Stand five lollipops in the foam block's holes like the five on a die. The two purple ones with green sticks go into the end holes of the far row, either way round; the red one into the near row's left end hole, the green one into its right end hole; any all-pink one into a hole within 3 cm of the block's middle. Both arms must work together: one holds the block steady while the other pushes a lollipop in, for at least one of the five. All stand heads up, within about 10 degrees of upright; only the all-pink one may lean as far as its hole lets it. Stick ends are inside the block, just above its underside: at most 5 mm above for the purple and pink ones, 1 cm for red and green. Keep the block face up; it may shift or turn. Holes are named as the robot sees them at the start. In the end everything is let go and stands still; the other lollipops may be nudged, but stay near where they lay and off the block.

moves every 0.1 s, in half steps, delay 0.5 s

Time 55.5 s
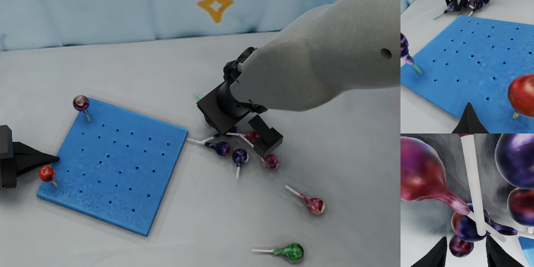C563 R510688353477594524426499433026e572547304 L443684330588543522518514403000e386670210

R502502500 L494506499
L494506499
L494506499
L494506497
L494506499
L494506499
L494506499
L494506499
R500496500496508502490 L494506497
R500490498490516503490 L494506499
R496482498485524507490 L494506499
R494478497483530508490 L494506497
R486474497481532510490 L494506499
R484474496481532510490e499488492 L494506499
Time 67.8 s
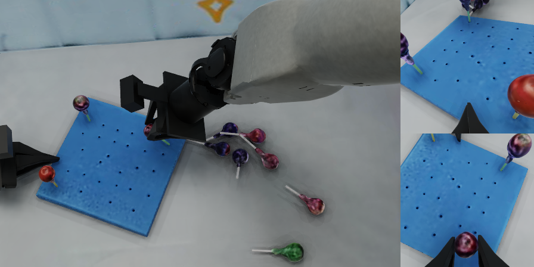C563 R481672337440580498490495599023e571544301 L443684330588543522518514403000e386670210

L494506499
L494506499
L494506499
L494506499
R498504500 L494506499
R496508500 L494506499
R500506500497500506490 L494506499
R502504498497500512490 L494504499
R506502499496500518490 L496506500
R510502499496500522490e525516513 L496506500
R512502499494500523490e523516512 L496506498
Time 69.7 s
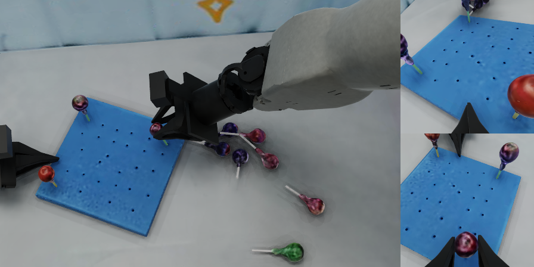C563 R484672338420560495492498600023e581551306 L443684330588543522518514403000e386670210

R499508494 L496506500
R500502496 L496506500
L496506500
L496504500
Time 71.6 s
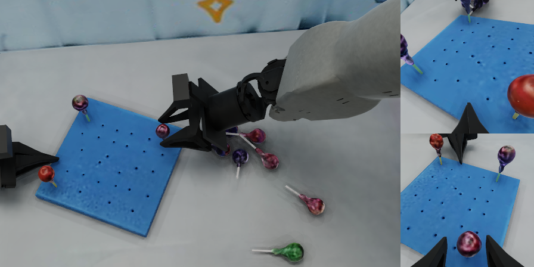C563 R486674337415552493492500600039e580554308 L443684330588543522517514403000e386670210

L496504500
L496506500
L496506500
R504496500496490500500 L496504500
R508492501492482497500 L496506500
R513486507490476497500 L496506500
R521482510488470497500e496506504 L496506500
R529482513486468495500e490506503 L496506500
R532482517489468493500 L496506500
R542480518489468493500 L496506500
R558482524487470489500 L496506500
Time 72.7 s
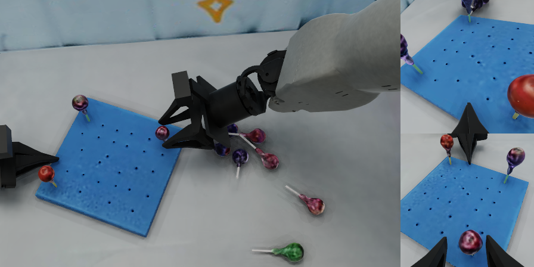C563 R488672336417552481480504598039e580554308 L443684330588543522517514403000e386670210

R569490529491480487500e504506502 L496506500
R573496529495488487500e500498500 L496506500
R570496521493488487500 L496506500
R561500516497496488500 L496504500
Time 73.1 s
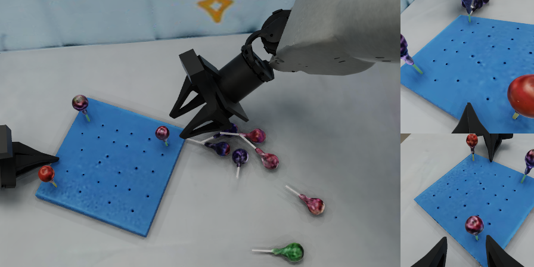C563 R494668337428553455456515589039e581556309 L443684330588543522517514403000e386670210

R564510518503506486500 L496504500
R575516513502510484500 L496506500
R562518506505518488500 L496506498
R544520502509524491500e502470482 L496506500
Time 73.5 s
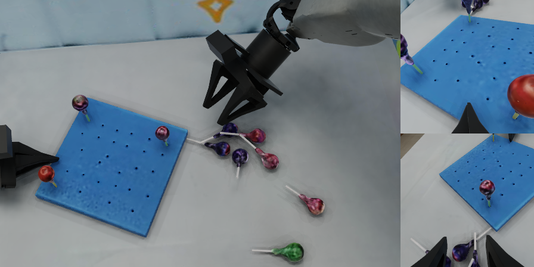C563 R510667341440556443447525581039e583557309 L443684330588543522517514403000e386670210

R531514493505520492500e494472483 L496506500
R519514496507520495500 L496504500
R507516495508520499500 L496506500
R511516491506518499500 L496506500
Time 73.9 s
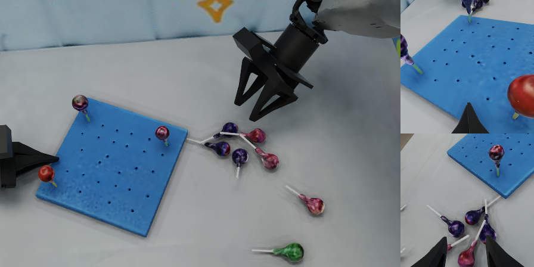C563 R523670345441563450456527586039e585554308 L443684330588543522517514403000e386670210

R511510495504512498500 L496506500
R503508494504512500500 L496506500
R500510498506514503500 L496506500
R501512494504514502500 L496506500
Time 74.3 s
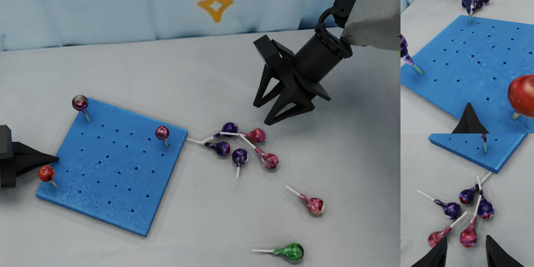C563 R527674344437568463471524593039e585549305 L443684330588543522517514403000e386670210

R503514494504514500500 L496506500
R501510494504512500500 L496506500
R500504496502506502500 L496506500
L496506500
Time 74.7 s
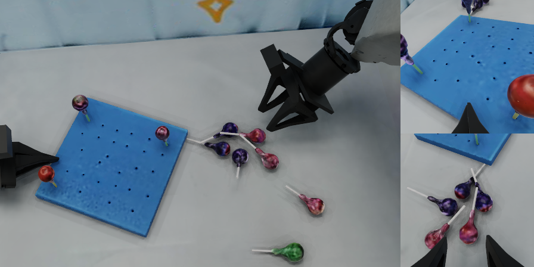C563 R529676344434569472480520596039e586547304 L443684330588543522517514403000e386670210

L496506500
L496504500
L496506500
L496506500
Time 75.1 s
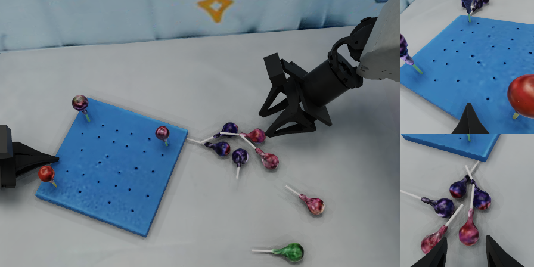C563 R529679343432570479488518598039e586547303 L443684330588543522517514403000e386670210

L496504500
L496506500
R496510502 L496506500
R492522501 L496506500
R490528499 L496506500
R491528493 L496506498
R491522493 L496506500
R492512497 L496506500
R494510497 L496506500
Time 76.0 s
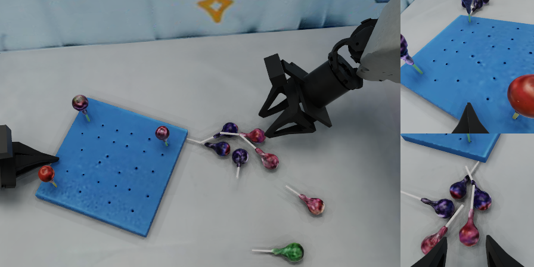C563 R529680344431570480488517598039e586547304 L443684330588543522517514403000e386670210

R494512497 L496506500
R494516495 L496506500
R495518493 L496504500
R494510495 L496506500
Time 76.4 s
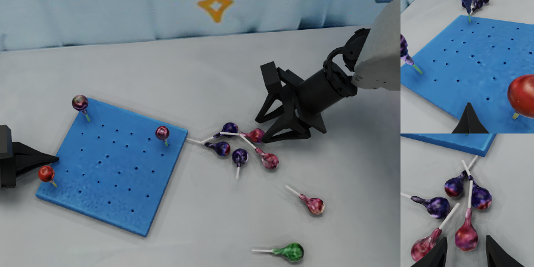C563 R528684343431569479488518598039e585550306 L443684330588543522517514403000e386670210

R496504498500500500472 L496506500
R496502500500500500472 L496506500
R498500500500500500485 L496506500
R498500498500498498488 L496506500
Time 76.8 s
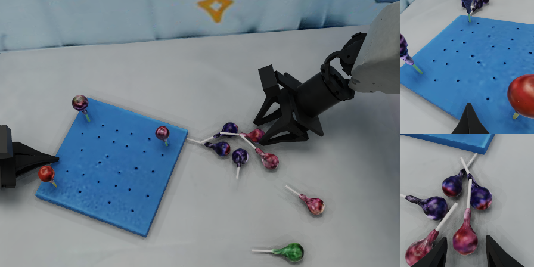C563 R527686342431569480489518598039e584552307 L443684330588543522517514403000e386670210

R498500498500498498488 L496504500
R498500500500500500488 L496506500
L496506500
L496506500
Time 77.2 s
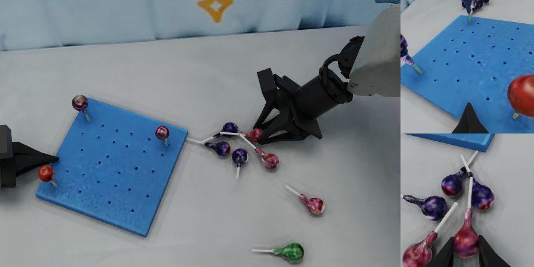C563 R527687342431569480489518598024e584552307 L443684330588543522517514403000e386670210

L496506500
L496506500
L496506500
L496506500
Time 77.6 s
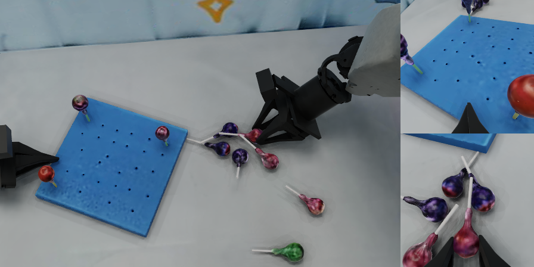C563 R526687342431569479489518598024e582551306 L443684330588543522517514403000e386670210

L496506500
L496506500
R500492504505498490490 L496506500
R499486506510498483490 L496506500
R490476517516488478490 L496506500
R479470526520478478490 L496504500
R473474533522472480490e460474482 L496506500
R468476535524470482490e475484487 L496506500
R466476537521470488490 L496506500
R472482535521470488490 L496504500
R459484530521466490490e478500498 L496506500
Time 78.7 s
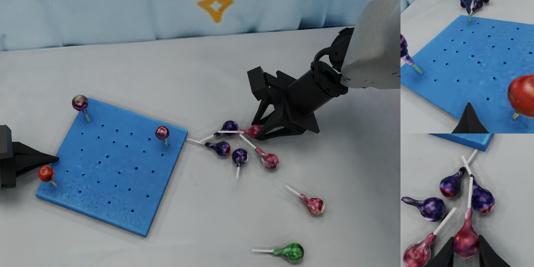C563 R525684345442579482483511598024e575547304 L443684330588543522517514403000e386670210

R453482526521466492490e492502501 L496506500
R455480528520468496490 L496504500
R471486529521470492490 L496504500
R460488520521466494490e488504501 L496506500
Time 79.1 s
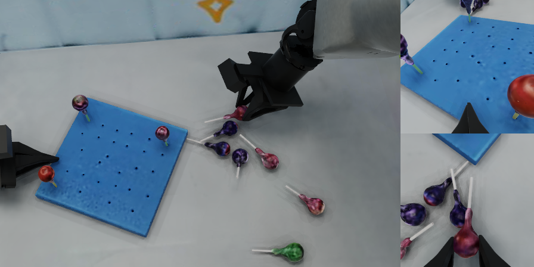C563 R520680352455588484463498593024e568544301 L443684330588543522517514403000e387670210

R448484513520464496490e500504504 L496506500
R454482514518468498490 L496504500
R474488518521470494490 L496506500
R463488508520468496490e494500499 L496506500
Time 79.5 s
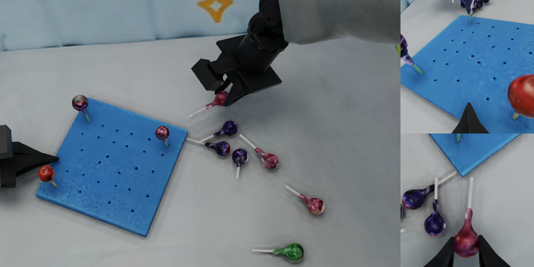C563 R512677357463592487442488581024e564544301 L443684330588543522517514403000e387670210

R450484499520466496490e504502502 L496506498
R453482503520468500490 L496504500
R477488510520470496490 L496506500
R468488501520468496490e498498498 L496506500
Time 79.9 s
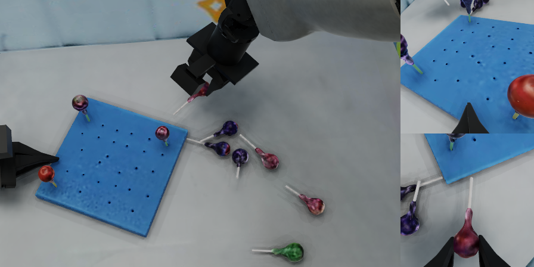C563 R503674360469595493424480562024e561544300 L443684330588543522517514403000e387670210

R454484493520466496490e506498501 L496506500
R455484491520468500490 L496506500
R474490495520470498490 L496504500
R473492489520468496490e502494496 L496506500
